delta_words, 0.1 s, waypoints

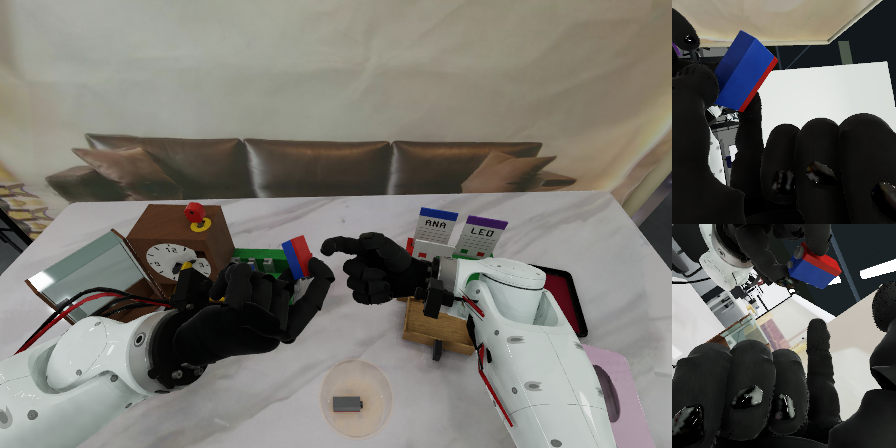R 11 319 275, -52 -84 -11, 84 -49 -23, 39, tips -12 -132 188, -2 -182 183, -8 -135 90, 7 -131 85, 13 -128 73. L -40 303 235, 53 19 83, 68 -69 -27, 24, tips -24 141 181, -21 171 172, -19 137 89, -7 134 77, 6 123 69. Camera 617, -1 70 71, 100 1 0

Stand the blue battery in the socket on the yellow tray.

R left 17 down 24 away 7 tipnear 11 ccw 6 tipleft 14 close 4t501499500i501501500 L left 1 up 1 away 1 tipnear 16 cw 7 tipright 14 close 8t500500500i500500500r500500500
